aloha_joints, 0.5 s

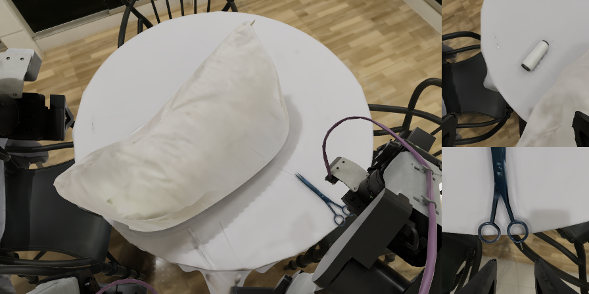R joints -38 92 56 -51 0 -83, 215 -368 70, 4 -3 -100, 70 -71 5, 29. L joints 12 73 91 -78 6 12, 276 241 317, 49 0 -87, -3 -100 -1, 90. Camera 1 -67 771, 45 1 -89, 2 -100 0
[0.211, 1.280, 1.583, -1.364, 0.111, 0.213, 1.00, -0.665, 1.610, 0.969, -0.885, 0.001, -1.447, 0.33]

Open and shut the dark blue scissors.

[0.211, 1.280, 1.583, -1.364, 0.111, 0.213, 1.00, -0.670, 1.638, 0.928, -0.859, 0.004, -1.463, 0.33]
